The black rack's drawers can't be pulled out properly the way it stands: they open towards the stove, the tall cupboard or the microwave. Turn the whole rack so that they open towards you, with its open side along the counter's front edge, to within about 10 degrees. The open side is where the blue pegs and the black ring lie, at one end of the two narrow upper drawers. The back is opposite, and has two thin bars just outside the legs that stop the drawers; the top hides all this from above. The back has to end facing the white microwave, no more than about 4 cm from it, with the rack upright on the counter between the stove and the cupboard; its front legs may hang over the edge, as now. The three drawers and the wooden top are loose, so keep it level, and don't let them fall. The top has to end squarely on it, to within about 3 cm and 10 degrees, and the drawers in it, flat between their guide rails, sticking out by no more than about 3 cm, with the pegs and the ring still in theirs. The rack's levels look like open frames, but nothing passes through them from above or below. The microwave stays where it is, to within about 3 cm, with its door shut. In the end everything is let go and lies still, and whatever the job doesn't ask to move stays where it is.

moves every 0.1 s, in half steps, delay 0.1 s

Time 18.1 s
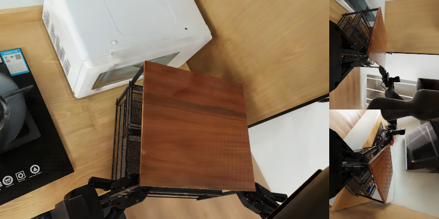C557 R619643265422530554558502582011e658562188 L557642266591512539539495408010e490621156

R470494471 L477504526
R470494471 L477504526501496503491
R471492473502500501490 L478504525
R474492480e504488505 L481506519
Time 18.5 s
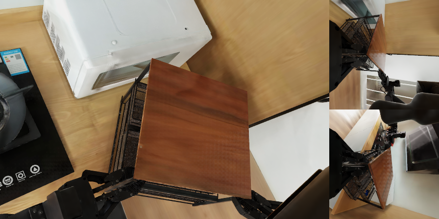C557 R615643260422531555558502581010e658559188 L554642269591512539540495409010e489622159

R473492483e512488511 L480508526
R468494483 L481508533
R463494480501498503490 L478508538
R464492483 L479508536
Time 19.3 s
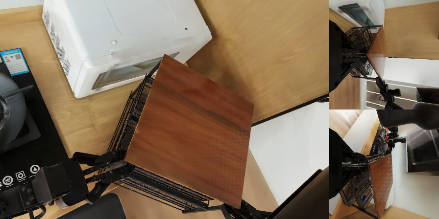C557 R606643254424531556560502580009e657557187 L548642279591512540541496409011e488626166

R471490491504500502491 L485510528
R468492497e510496507 L483512532
R463492497e515496515 L483512536
R463490494501498503492 L483510536499496502490
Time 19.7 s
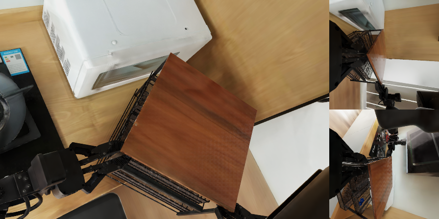C557 R602643254425531558561501579009e656556187 L546642284591512541541496409011e487628171

R462492491 L485510537
R464492495e504500505 L486512535
R464492495503500504492e511500510 L484512535
R469492495 L485512528
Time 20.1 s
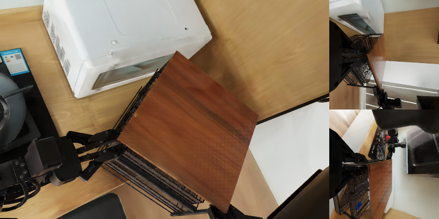C557 R597643253425531559562501578008e656556187 L544642289590512542542497409011e487629176

R466492496 L487512529
R466492500 L489514535
R463492501501500503493e508500506 L489514537
R463490501e512500511 L488512536
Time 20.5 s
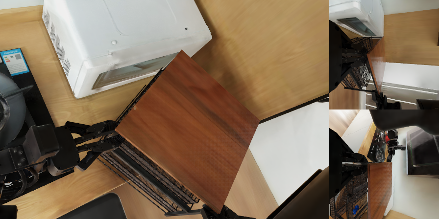C557 R592644254426531559563501578007e656556187 L543643294590512542542497410012e487631181

R461490497 L489512535498496504490
R461490497503500504493 L490512536e482502529
R462490500 L490512536e479500532
R468488501e514502512 L490510528
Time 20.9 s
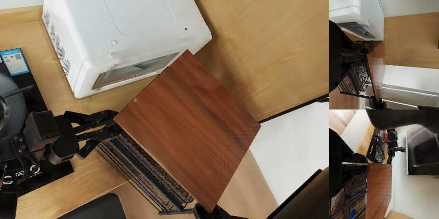C557 R587644254427531560564502577007e657557187 L542643300590512543544496410012e486631186

R467488503e521502520 L490510528
R461488502 L491510534
R458488503503498504494 L492508537
R458488503 L494506537
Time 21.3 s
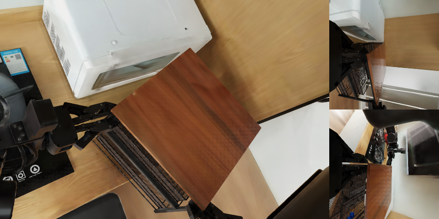C557 R583644255428531561565502576007e658558189 L541644305589512543544496410011e484632191

R458488503e509508509 L494504537e482498534
R460488504e513510514 L494504537e481496533
R457488500504496502494 L493504535499498502490
R464488499 L496502529
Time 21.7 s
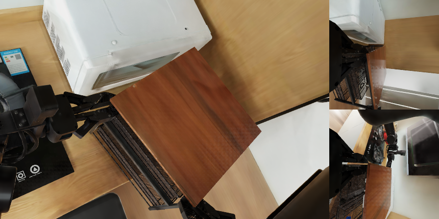C557 R578644257429532562566501575007e659559189 L540645311589513543544496410011e482632197

R465488502e507510508 L498500530
R461490506e511514513 L497500535
R456490506503496504493 L498500538e484494535
R457488504 L501498537e481492535
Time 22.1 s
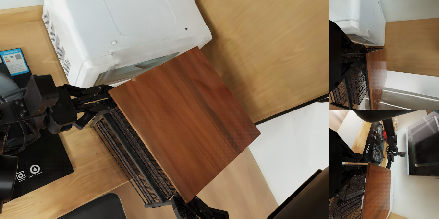C557 R573645259429531563567501574008e659562189 L540645317589513545546495411011e482631202

R459488505 L500498534
R460488508e505518507 L499498536
R460488508e507520508 L501498537
R466488505 L501498528501498503490
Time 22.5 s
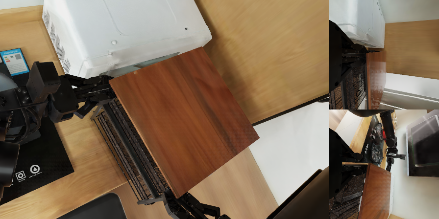C557 R568645262429531563567502574008e658565189 L539646323589513544545495411010e480630207

R476494499507496504492 L501498514504498505490e483492511
R482500495511498506492 L501500507508500506490e478492507
R485502494509496505492e507530513 L499504502506502505514
R487498500505496503492e512520515 L497506505503500504511
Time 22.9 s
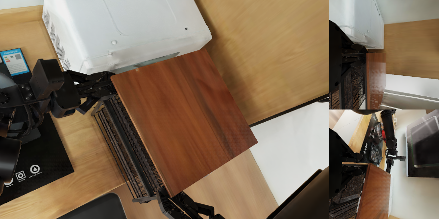C557 R566647262429528564567500574009e658569189 L540646324588513545546500411011e479630209

R488494501505496503492 L497512505501500503519
R489492499 L495520506499500502513
R490492502 L482520500498500504509
R489490503 L471512496e473492495
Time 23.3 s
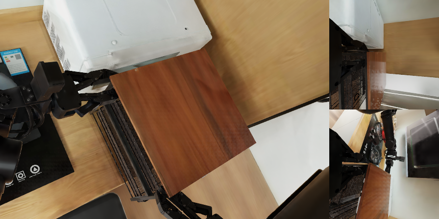C557 R566647262428528564567500575009e659571191 L540647323589512545545500411029e478629209

R488490505 L463510492e469490490
R487490507 L463512492
R486490509 L466508491
R486488509 L466508491
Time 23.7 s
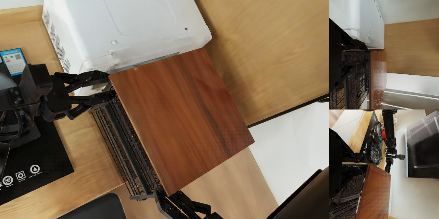C557 R565648263428528564566500575009e659572191 L535647321589512545545501411030e475628207

R487486507 L467512489
R488486505 L475514491
R489488503503498504514 L479508493498498504508
R489490503503498504513 L480502494499498502508
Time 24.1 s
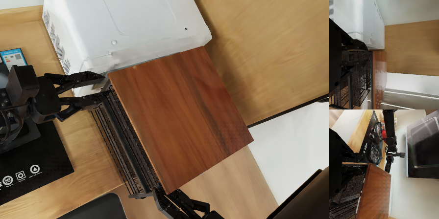C557 R565648263428528564566500575009e659572191 L531647320589512545545501411032e473628205

R492492503504500502510 L480500494496498503506
R494494503 L482502495
R492492503e505506507 L482502495
R494492503e507506508 L482504495
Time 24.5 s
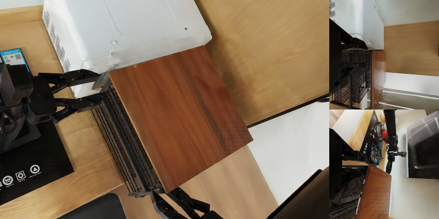C557 R565649263428528564567500575018e659573191 L529644318588512545545500411038e471627204

R492492503 L484504496
R492490503 L484504496
R492488503 L486506497
R492490503 L486508497
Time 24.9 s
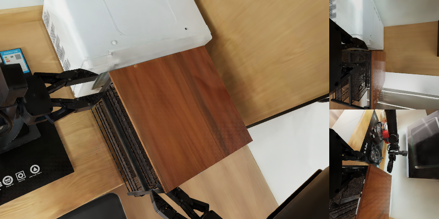C557 R564649263428528564566500575019e659574192 L527643318588512545545500411038e470627203

R492490503 L488508498
R495492502 L488508498
R497496501 L488506498
L488506498
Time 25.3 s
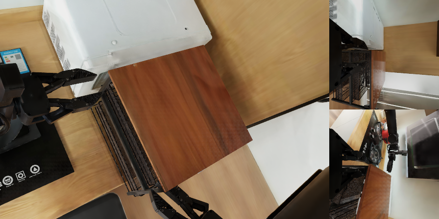C557 R564649264428527564566499575019e659574192 L526642317588512545545500411038e469626202

L488508498
R498500499 L488508498
R498502499 L488508498
L488506498
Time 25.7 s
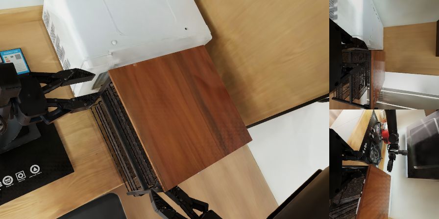C557 R564649264428526564566499575019e659575192 L525641317588512545545500411038e469626201

L488506498
R500502500 L488506498
L488508498
L489510499
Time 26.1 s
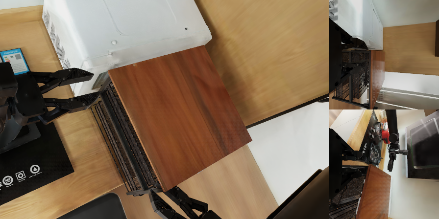C557 R564649264428526564566499575019e659575192 L524640316588512545545500411038e468626201

L493512501
L493512501
L493512501
L493510501
L496506500
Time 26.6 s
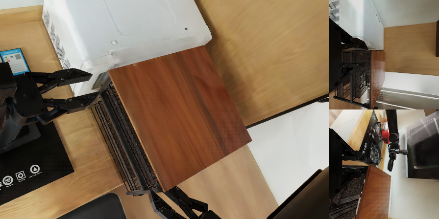C557 R564649264428526564566499575019e659575192 L523641316588514545546500411038e468626201

L497504501
hold
hold
hold
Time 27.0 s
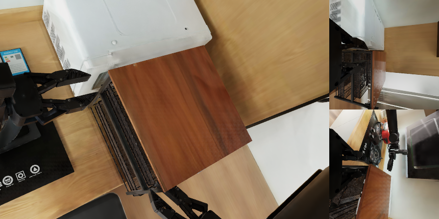C557 R564649264428526564566499575019e659576192 L523642316588514545546500411038e468626201

hold
R500512500500500500516
R500524500500500500516
R501522503498500499512
R512518490496500498509
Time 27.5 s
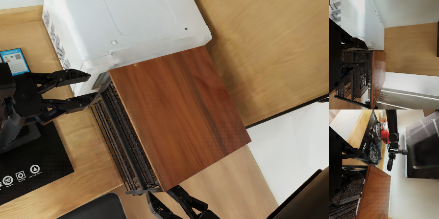C557 R563650265428524565566499575033e659577193 L523642316588514545546500411038e468626201

R522516475497498496506
R527518471496498495500
R528520472496498495500
R528518472496500495500
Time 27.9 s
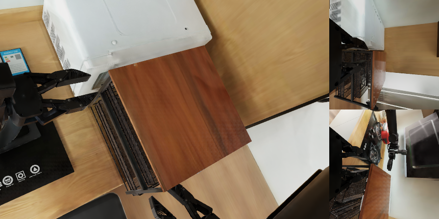C557 R567650261427523564566500575038e660576193 L523642316588514545546500411038e468626201

R528518472496500495500
R526518473496498495500
R520518479497498494500
R537492465497498494505
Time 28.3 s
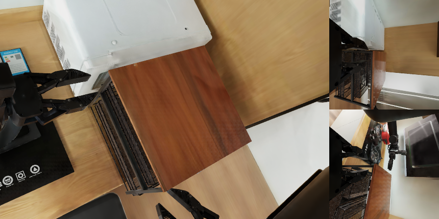C557 R571650258427524564566500575038e661571193 L523642316588514545546500411038e468626201

R557464447497498496505
R542482459496498495500
R518512478495498493500
R506516492496500495500
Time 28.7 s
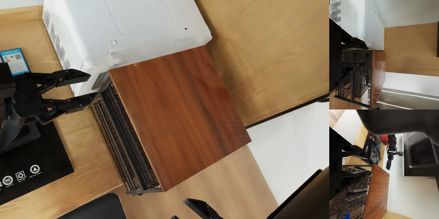C557 R577644252427524564566500575042e663565194 L523642316588514545546500411038e468626201

R505514494e507498508
R504514493e507498508
R501514489
R503508495
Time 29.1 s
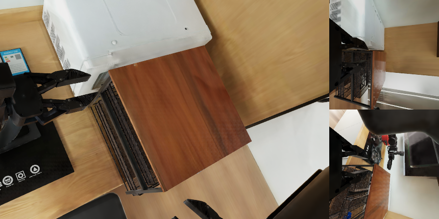C557 R577645252427525564566500575042e663564194 L523642316588514545546500411038e468626201

R502506496
R501504498
hold
hold
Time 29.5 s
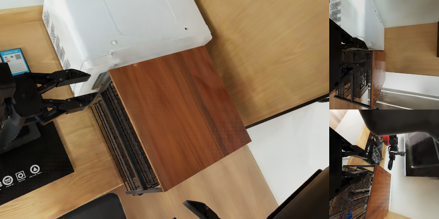C557 R578645252428526564566500575042e663564194 L523642316588514545546500411038e468626201

hold
hold
hold
hold
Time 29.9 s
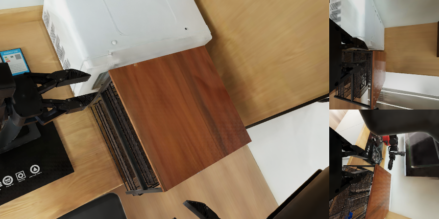C557 R578645252428526564566500575042e663564194 L523642316588514545546500411038e468626201

hold
hold
hold
hold
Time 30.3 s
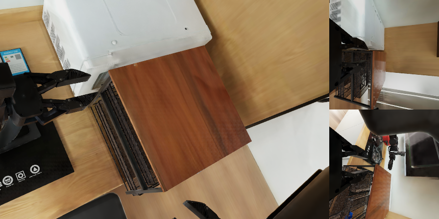C557 R578645252428526564566500575042e663564194 L523642316588514545546500411038e468626201

hold
hold
hold
hold
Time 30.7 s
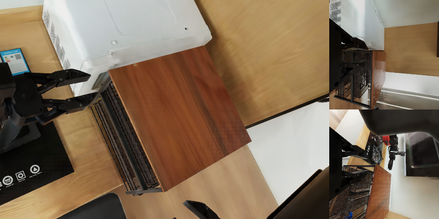C557 R578645252428526564566500575042e663564194 L523642316588514545546500411038e468626201

done
